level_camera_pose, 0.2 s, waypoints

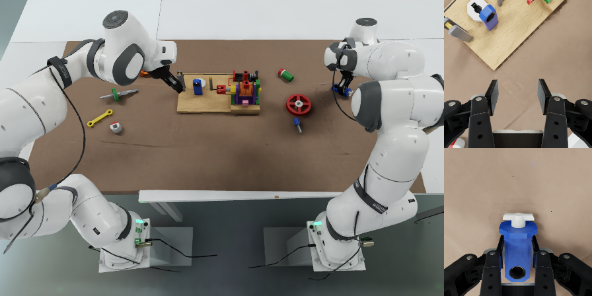R 527 1027 757, 13 99 -11, -62 0 -79, 33. L -187 806 619, 25 96 12, 69 -9 -72, 50. Camera 1049, -2 91 42, 100 2 0
R632757439513599489438500421033 L453701405525596512569491428050

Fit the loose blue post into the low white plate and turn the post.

R628749438507599492440498420000 L467693406533594509552490416050
